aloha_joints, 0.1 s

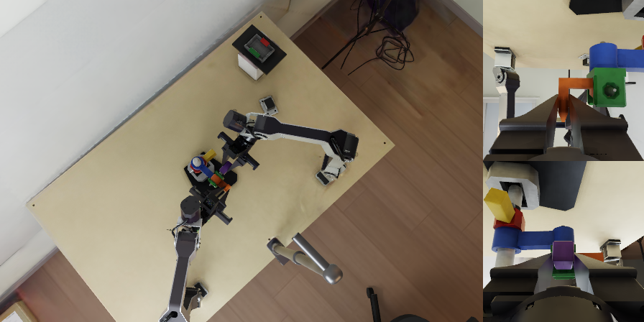R joints 33 93 75 -44 -43 -53, 250 -45 181, -8 75 -66, -99 -10 1, 22. L joints -47 76 50 -10 30 19, 191 10 189, 11 -85 -51, 99 13 -1, 12. Camera 44 72 1495, 14 -13 -98, -66 -75 0
[-0.816, 1.333, 0.877, -0.169, 0.521, 0.335, 0.13, 0.584, 1.630, 1.303, -0.771, -0.746, -0.918, 0.25]

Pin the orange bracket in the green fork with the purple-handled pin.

[-0.820, 1.334, 0.892, -0.170, 0.538, 0.353, 0.00, 0.595, 1.637, 1.319, -0.780, -0.759, -0.925, 0.08]
